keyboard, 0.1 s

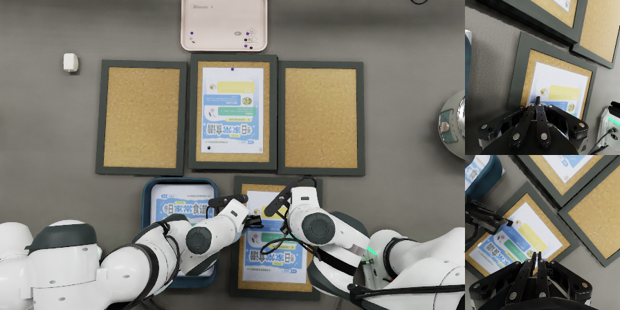R 195 1150 -80, 1 100 2, 69 -2 72, 9. L 68 1241 -101, 43 90 9, 88 -44 17, 0. Camera 1267, 0 100 9, 100 0 0

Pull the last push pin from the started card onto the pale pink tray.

R> a3 w11 x9
